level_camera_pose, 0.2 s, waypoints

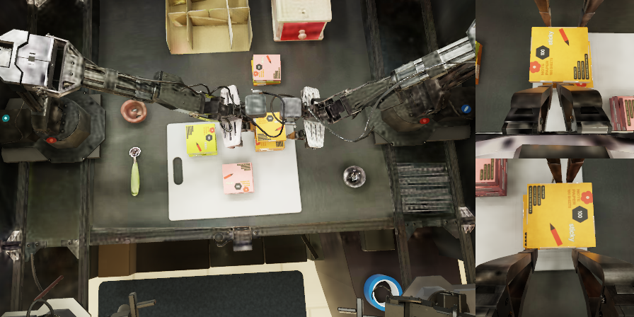R 138 932 272, -52 86 -2, -3 1 100, 40. L 40 932 281, 61 79 3, 6 -1 -100, 4. Camera 1002, 0 98 20, 100 0 0
R534733318448586498497501600040 L510733320561579503506499400004

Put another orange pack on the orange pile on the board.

R532732315446584497495500600040 L512732317563578503506499400003
